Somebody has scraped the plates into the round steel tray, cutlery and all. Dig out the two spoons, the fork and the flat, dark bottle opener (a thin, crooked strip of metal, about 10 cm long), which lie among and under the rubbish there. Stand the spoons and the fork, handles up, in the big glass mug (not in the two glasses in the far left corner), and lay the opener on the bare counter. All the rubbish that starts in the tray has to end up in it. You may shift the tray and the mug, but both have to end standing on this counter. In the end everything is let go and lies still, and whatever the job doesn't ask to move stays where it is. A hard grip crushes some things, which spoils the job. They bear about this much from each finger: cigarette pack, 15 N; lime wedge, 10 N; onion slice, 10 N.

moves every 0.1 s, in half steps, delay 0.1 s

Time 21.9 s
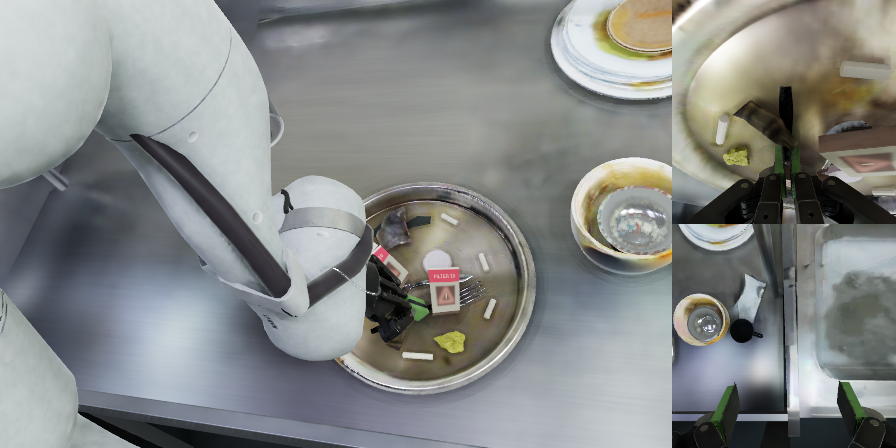C552 R606588315508590543598500482088e563538173 L478684340548587509477502597007e444522299

L496514501498500502493
L496514499498500502493
L496514499
L496512499
L496512499
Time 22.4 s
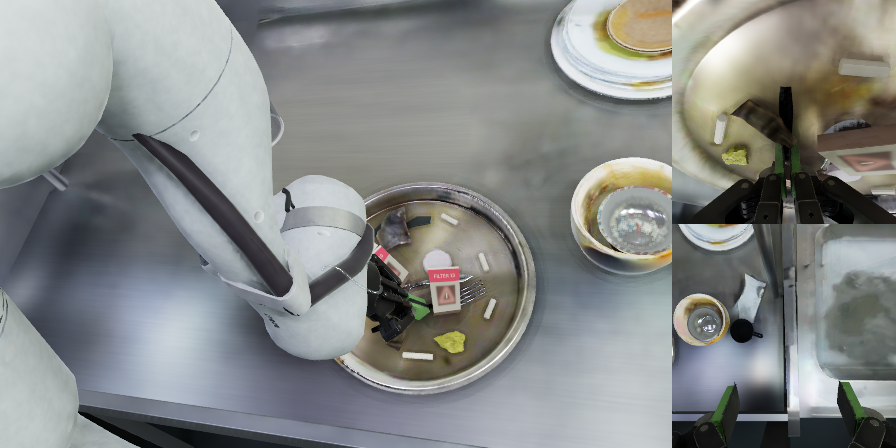C552 R606588315508590543598500482088e563538173 L478684340548587510477502597007e444522299

L496512499
L478506494496500509493
L463498488493500514493
L445488481483502526493
L427478475475502536493
L420466470470502541493
L423454464470504539493
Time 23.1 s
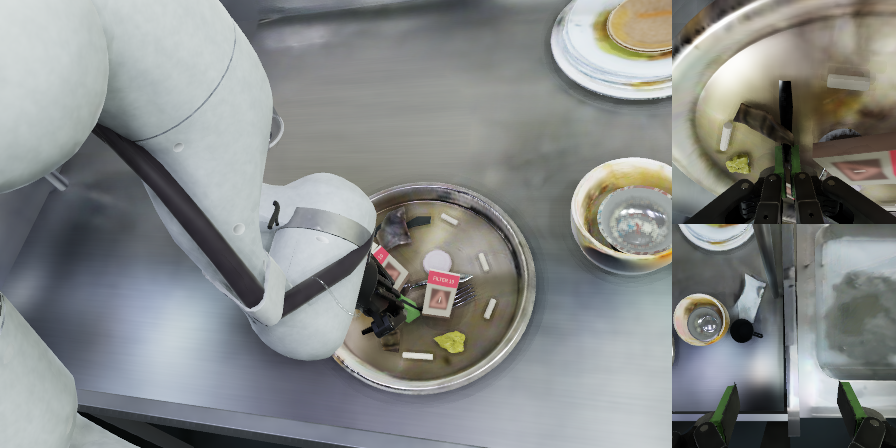C552 R606588315508590543598500482088e563538173 L474685339538593501479508597007e444521298

L428436458471504535493
L427422454470502533493e432450392
L436406450473500524493e422450374
L446392448477500515493e416450359
